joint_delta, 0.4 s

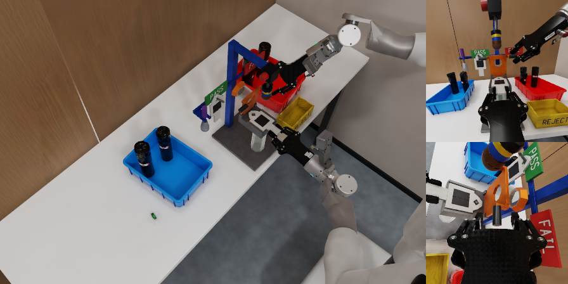R joints 70 45 -69 -74 20 -2 46, 593 -105 250, 42 70 -57, 81 -2 58, 45. L joints -21 1 65 -68 -12 -20 60, 511 -39 160, 99 -2 13, -2 -100 0, 26. Camera 168 610 1183, 37 -40 -84, -73 -68 0

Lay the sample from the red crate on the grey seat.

R499489497511497498496501 L499500500500499500500474
